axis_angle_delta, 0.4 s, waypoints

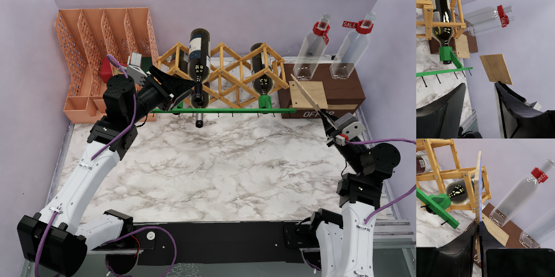R 268 -272 300, 85 51 14, 37 -77 52, 4. L 319 89 353, 75 -65 -9, -16 -32 94, 35. Camera -170 42 941, 49 -1 -87, -1 -100 0

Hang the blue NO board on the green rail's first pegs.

right position: 0.9 6.8 5.4; rotation: 0.99 0.16 0.03 34.1; gripper: 0.0
left position: -0.2 -0.5 1.0; rotation: -0.70 -0.55 -0.46 2.6; gripper: 3.4
